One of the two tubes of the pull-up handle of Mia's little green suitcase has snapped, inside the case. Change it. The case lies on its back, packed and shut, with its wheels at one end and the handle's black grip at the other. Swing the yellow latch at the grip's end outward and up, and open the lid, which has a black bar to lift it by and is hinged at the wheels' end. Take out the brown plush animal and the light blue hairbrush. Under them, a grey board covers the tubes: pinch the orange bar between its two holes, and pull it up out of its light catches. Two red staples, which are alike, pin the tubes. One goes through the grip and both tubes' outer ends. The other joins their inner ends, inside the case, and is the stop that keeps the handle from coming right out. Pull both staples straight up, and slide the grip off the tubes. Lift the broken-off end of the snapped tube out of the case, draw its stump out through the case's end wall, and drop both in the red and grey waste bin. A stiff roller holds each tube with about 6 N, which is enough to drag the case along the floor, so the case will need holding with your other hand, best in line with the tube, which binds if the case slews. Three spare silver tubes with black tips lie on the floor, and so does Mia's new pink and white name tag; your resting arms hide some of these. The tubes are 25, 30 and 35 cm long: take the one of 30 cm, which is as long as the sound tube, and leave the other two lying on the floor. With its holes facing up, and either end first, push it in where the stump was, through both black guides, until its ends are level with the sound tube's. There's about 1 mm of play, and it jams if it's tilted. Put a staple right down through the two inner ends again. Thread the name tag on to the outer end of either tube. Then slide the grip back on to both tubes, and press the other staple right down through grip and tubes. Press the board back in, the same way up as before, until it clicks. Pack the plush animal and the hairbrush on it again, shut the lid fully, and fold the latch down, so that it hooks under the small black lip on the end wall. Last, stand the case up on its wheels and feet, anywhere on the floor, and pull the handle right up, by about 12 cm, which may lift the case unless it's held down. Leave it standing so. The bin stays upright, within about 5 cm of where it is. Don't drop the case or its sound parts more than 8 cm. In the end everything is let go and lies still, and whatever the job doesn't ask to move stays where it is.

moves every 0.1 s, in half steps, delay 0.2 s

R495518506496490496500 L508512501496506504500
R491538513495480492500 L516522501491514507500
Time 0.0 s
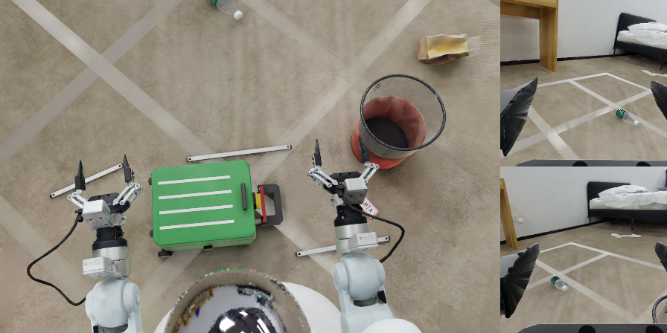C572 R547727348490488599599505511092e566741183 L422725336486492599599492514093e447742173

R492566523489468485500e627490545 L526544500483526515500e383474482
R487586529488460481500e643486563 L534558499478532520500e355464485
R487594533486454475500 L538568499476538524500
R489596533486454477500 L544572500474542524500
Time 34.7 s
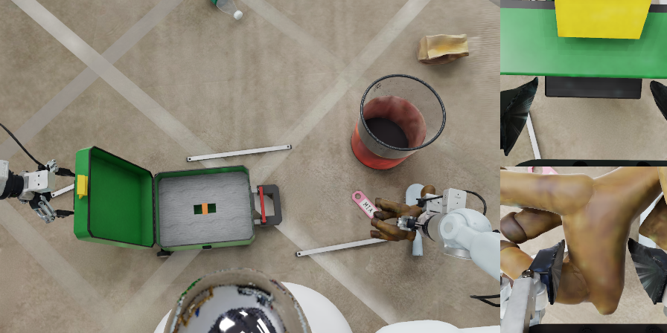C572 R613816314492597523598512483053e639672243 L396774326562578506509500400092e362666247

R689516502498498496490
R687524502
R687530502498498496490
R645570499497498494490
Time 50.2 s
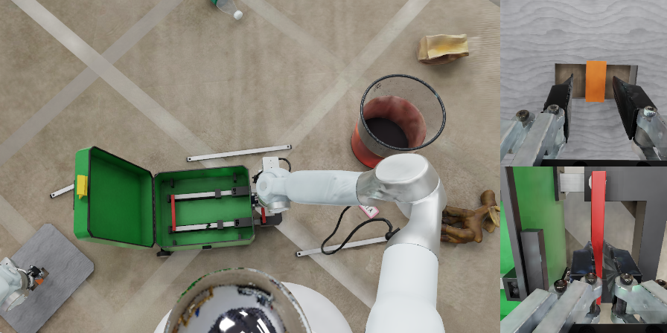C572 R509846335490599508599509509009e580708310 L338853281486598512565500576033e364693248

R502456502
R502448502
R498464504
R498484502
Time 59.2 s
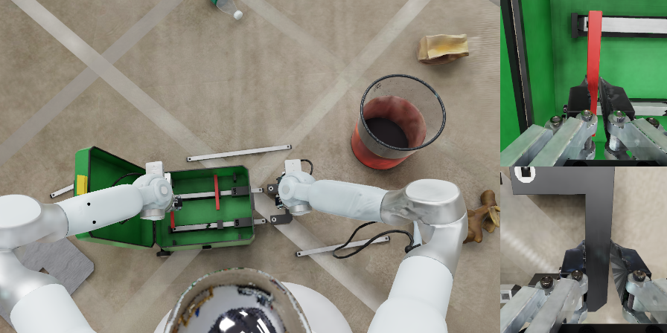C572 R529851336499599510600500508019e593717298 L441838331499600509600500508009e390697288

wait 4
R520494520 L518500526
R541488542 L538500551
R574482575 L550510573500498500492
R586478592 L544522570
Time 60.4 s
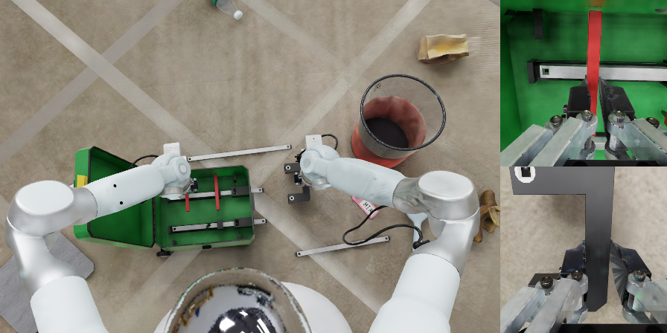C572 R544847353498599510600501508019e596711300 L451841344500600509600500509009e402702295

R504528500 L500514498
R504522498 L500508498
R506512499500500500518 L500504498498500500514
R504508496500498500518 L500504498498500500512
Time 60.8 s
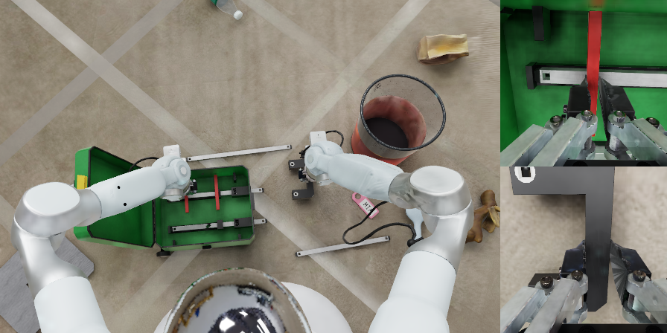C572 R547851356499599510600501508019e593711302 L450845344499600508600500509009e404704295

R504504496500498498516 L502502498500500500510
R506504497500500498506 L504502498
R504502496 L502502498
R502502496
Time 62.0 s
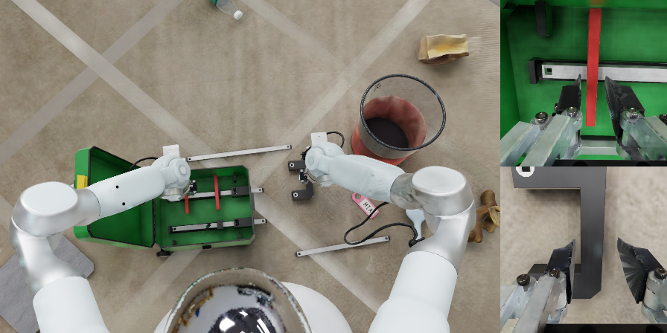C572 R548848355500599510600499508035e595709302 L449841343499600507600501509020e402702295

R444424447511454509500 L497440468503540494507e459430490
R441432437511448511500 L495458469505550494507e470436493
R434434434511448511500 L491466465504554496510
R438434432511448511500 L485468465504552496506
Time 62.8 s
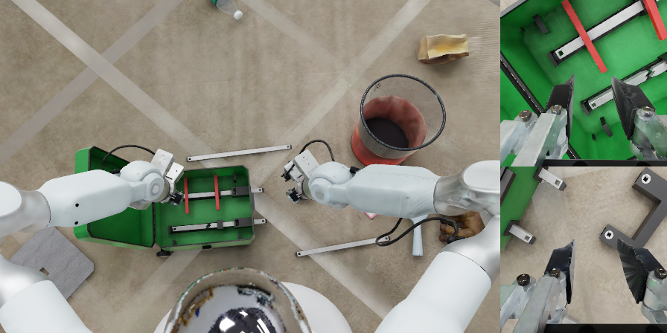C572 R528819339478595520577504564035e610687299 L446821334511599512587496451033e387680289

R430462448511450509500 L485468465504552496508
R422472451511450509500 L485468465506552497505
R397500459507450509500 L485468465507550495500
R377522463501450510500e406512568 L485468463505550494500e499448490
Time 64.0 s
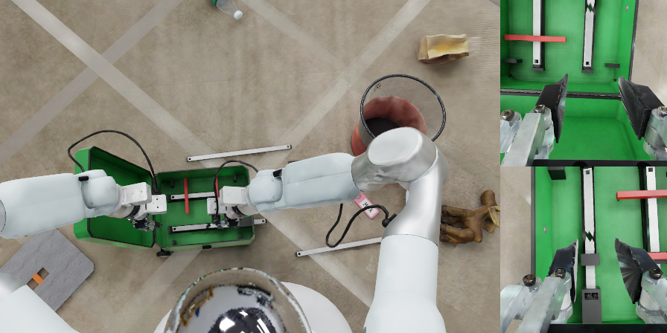C572 R471823320450587496493500600031e573692318 L439805317528596502510500401043e384654284

R502504498
hold
hold
hold
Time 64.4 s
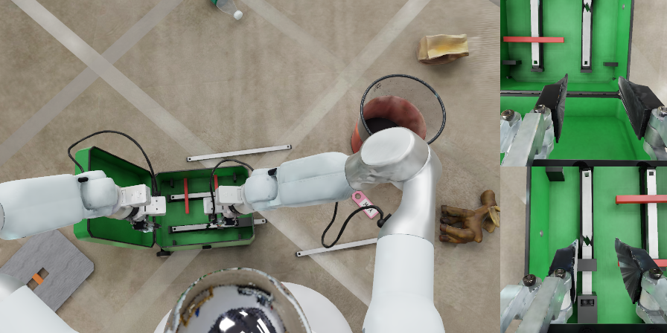C572 R470824320451587496491500600031e570693318 L439804317528596502508500400043e384653284

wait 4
R488530497
R478558494
R467588489
R464600493
R468584495e462580473
R478560500e480566472
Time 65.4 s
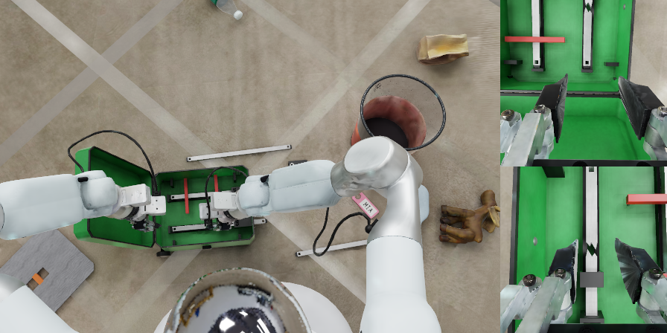C572 R465836318450587495491500600031e564702317 L439804317528596502509500400043e384653284

R477544506
R476538504
R484522503500500502475
R496506504500502500475e501512494
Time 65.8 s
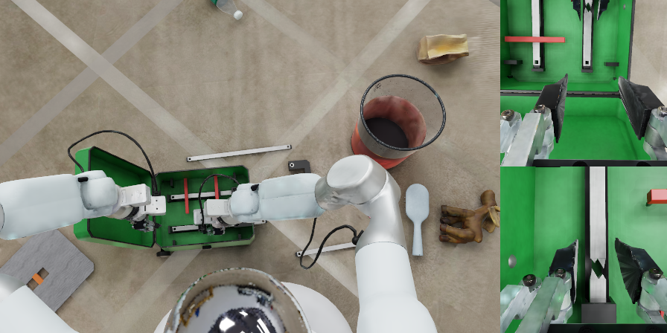C572 R460848317451587495491500600031e558714312 L439804317528596502509500400043e384653284

R502500504500502500482
R500500502500500500485
R500500502500500500485
R502500502500500500485
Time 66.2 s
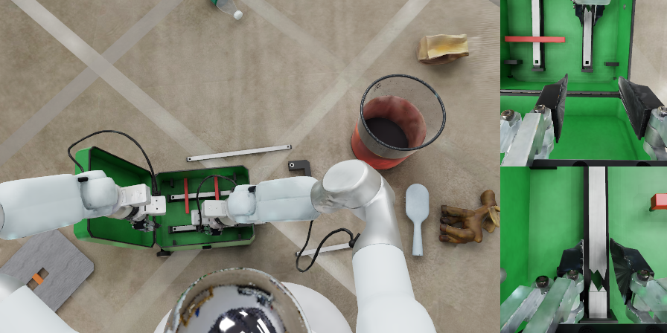C572 R459850318450587495491500600022e557717311 L439804317528596502509500400043e384653284

R502478502
R500458502
R494428501
R480406504e541460516
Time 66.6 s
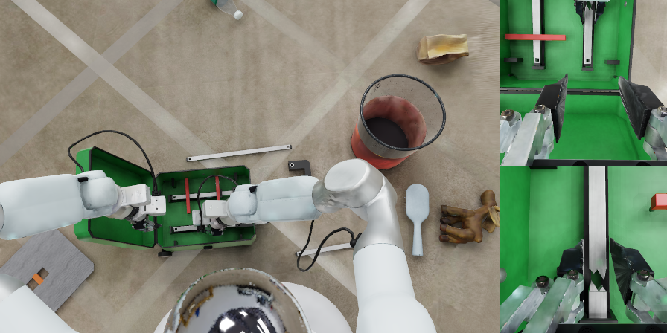C572 R461849317452587495491501600022e558715311 L439804317528596502509500400043e384653284

R477410508502500504486e539466511
R494434499
R494462497
R496482502
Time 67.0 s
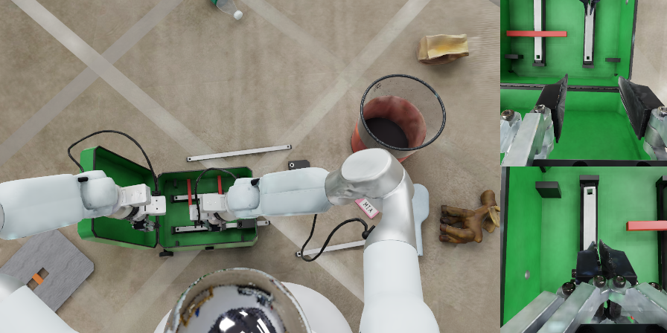C572 R459835318451587495491501600003e564709314 L439804317528596502509500400043e384653284

hold
hold
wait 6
R510522499500500498520
R520544498501502494520
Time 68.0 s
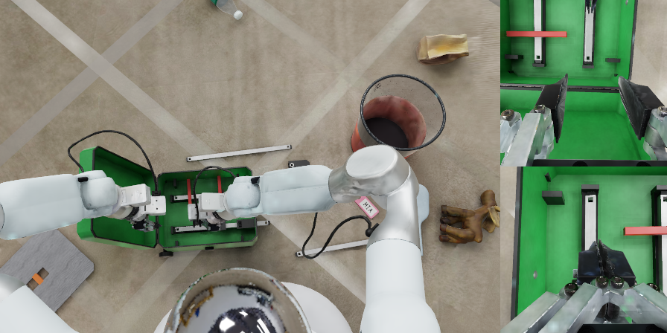C572 R459831318451587495491500600002e566707314 L439804317528596502509500400043e384653284

R526560496501502492522
R523562494501502492512
R508552497500502496506e490540481
R494544495e488542479
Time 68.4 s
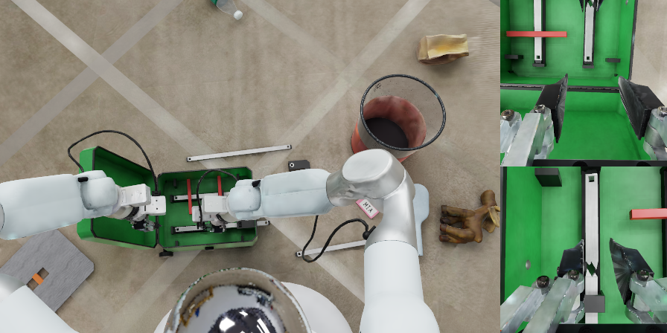C572 R462839318454589496493500600024e564711313 L439804317528596502509500400043e384653284

R484538495
R482536496
R488522499500498500479
R496510500500498500479
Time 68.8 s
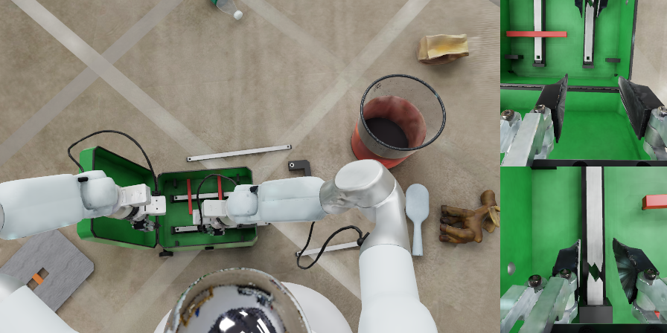C572 R461848317455589497493500600027e562717310 L439804317528596502509500400043e384653284

R500502500500500500484
R500502498500500500492
R500502498500500500492
R500502498500500500492
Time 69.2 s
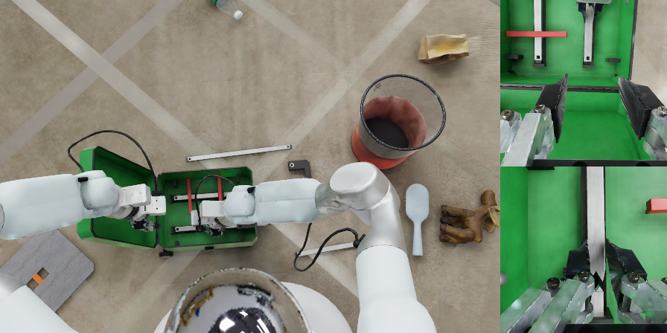C572 R460849317455589497493500600014e560718310 L439804317528596502509500400043e384653284

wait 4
R500482498
R500460498
R498434500
R494420501
R494424499
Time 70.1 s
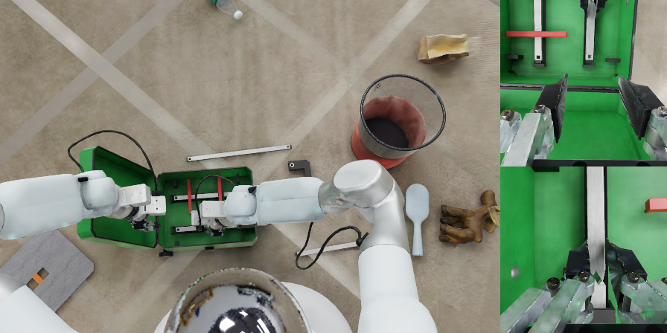C572 R461845317456590497493500600014e562716311 L439804317528596502509500400043e384653284

R492430499
R494458499
R494482499
R500496498
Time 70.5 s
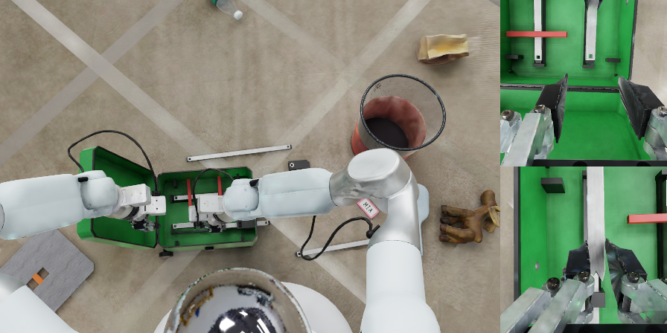C572 R461832317455589497493500600014e567709313 L439804317528596502509500400043e384653284

hold
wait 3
R519476516500508502490
R538454529499516506490
R564422554501526510490
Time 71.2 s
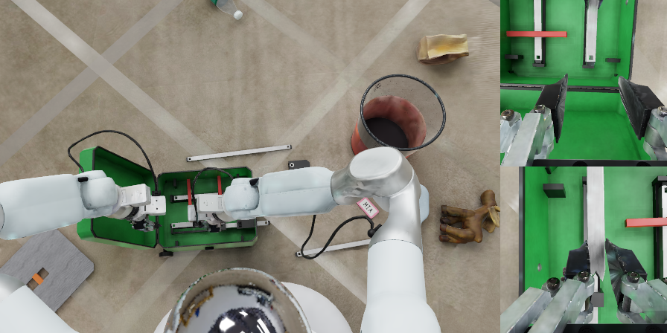C572 R461830317455589497494500600014e570707313 L439804317528596502509500400043e384653284

R577402559501532512490
R593400562503538510490e619434470
R601408557503540508490e612434460
R612422550503542506490
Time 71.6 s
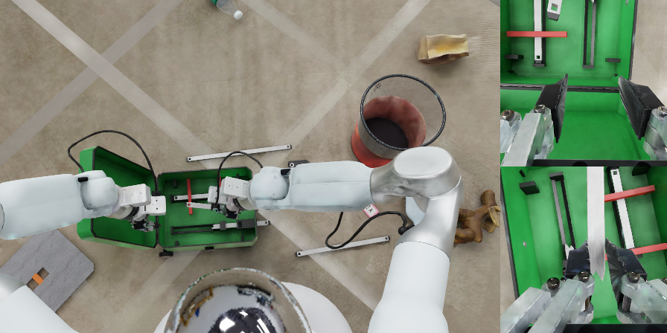C572 R475816328450586507514500599014e588700309 L439804317528596502509500400043e384653284

R622430551503548506490
R624434549503548506490 L526516500500502496500
R624436549504548504490 L552530503501502492500
R624436551504548504490e573456424 L580546501499502488500
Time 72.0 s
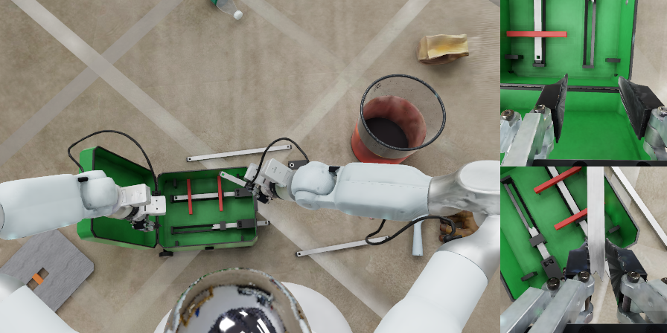C572 R500801340452584525545499589014e610689298 L440804317528596503508500400043e385654285

R626436551506548505490e565456423 L592556504501500486500
R628436553506548503490 L596566504501500484500
R628440551504548504490 L590572502499502484500
R628436555506548505490 L576584507501502492500
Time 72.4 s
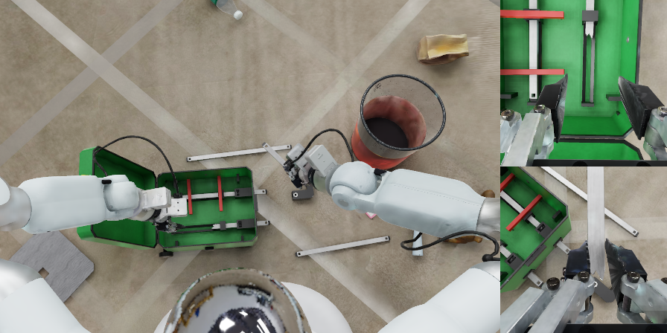C572 R526789351462582543573498568014e625682282 L456814317536593503507500400043e390665292

R632438556506550503490 L564594508
R632446556506550503490 L554600505
R633452558506550505490 L544602506
R632472554502544502490 L529582509
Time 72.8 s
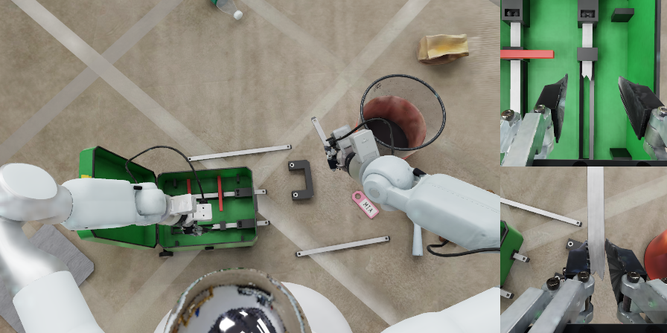C572 R553778361478580555592499538014e633677268 L472830318541591502506500400043e400682299

R626486553498536500490 L519560510
R622506549494532499490 L515544511
R624516549494530499490 L515540507
R621524545494528497490 L508524503500498500472
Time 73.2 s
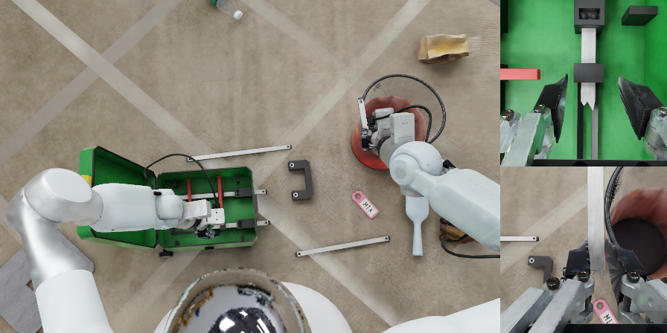C572 R578774370493581558599501510014e635675262 L478845318541591502506500400043e408695301

R613526542494528497490 L500510502500498500472
R586522532496522500490 L498502504500500500478
R560516521496514500490 L500500500500500500488
R527508510498506500518 L498500500500500500488e491506493
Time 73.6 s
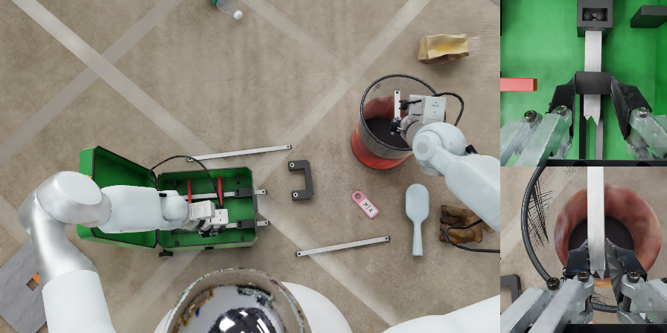C572 R600778378505583555600500491014e634675263 L480849319541591503507500400028e411699301

R507502507500502500518 L498502500500500500488e491506493
R500502502500500500516
R500502502500500500506
hold
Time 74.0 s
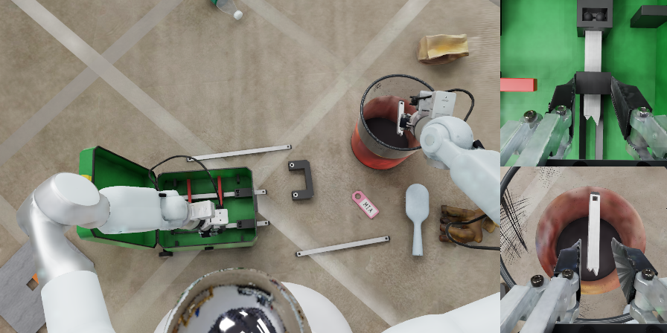C572 R606780380507584554599500487028e634676265 L480849319541591503507500400028e410700300

hold
hold
hold
hold
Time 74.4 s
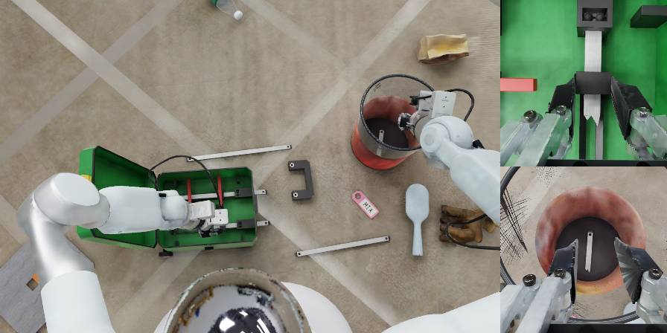C572 R606780380507584554599500487031e634675264 L480849319541591503507500400028e410700300

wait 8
R480492478500490500500
R460484456500480500500
R427472421498468500500
R404464399498458500500
R385474390498450502500
R383486387498450502500
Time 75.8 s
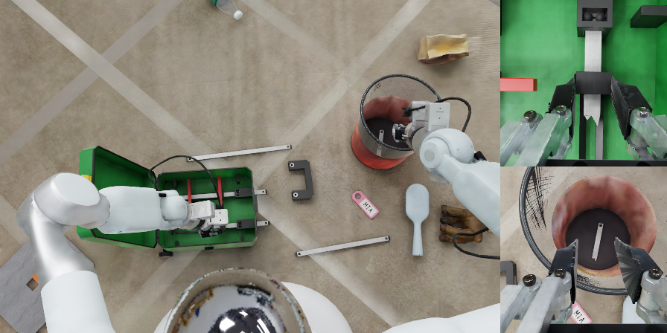C572 R596776370499584554600499503031e636674257 L480849319541591503507500400028e410700300

R392512402500448504500
R403534419501446506500
R424558433501448508500
R431566444501448508500
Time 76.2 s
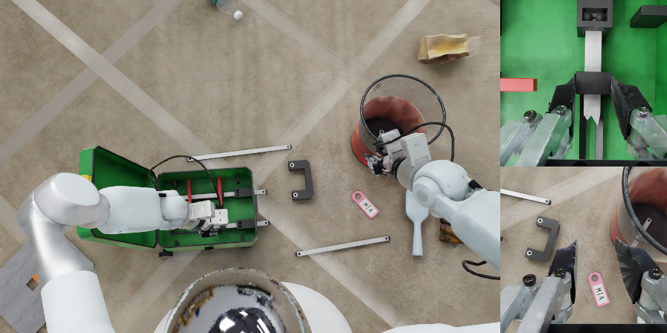C572 R574775351478583551592500540031e638672246 L480849319541591503507500400028e410700300

R438582452501448506500
R436592456503448506500
R438600456503448506500
R440600457501448506500
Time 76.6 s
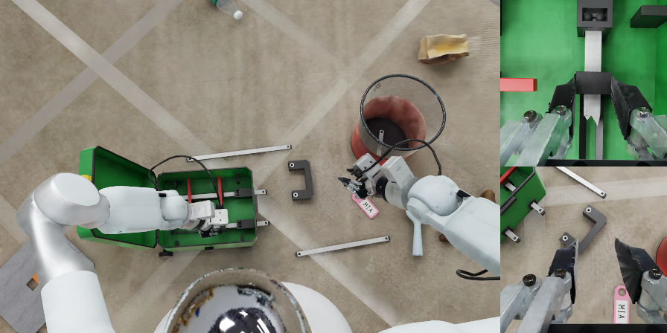C572 R558788341455580540569502572031e637674252 L480849319541591503507500400028e410700300

R441600461501448506500
R443600463503448506500
R443600463503448506500
R443600463503448506500
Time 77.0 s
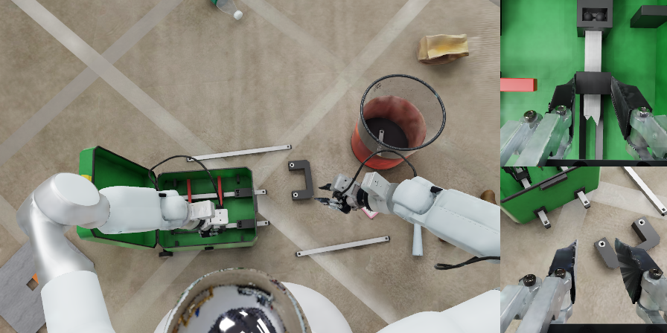C572 R543806332438575522536503593031e631682269 L480849319541591503507500400028e410700300

R452586472504456504500
R464572477504466502500
R479548488504478502500
R487534491502484500500
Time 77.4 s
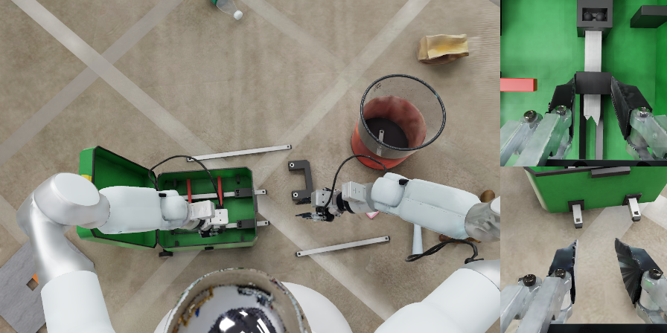C572 R531823324430571501502501600031e620694285 L480849319541591503507500400028e410700300

R498518498500492500500
R500508498
R504502500
hold
